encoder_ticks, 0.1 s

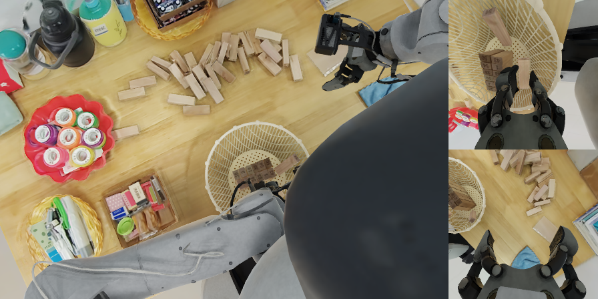R joints 31 2 -45 -122 -19 -11 37, 359 -281 172, 39 41 -82, 72 -69 0, 119. L joints 32 -68 9 -120 55 7 -74, 178 -33 71, 12 -26 -96, -99 7 -14, 21. Camera 185 83 946, 16 -10 -98, -52 -85 0
2405,2069,1531,654,1836,1920,2471,119,2417,1275,2154,682,2670,2125,1203,21

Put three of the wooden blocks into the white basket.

2405,2069,1531,654,1836,1920,2471,120,2408,1256,2183,710,2676,2132,1229,0
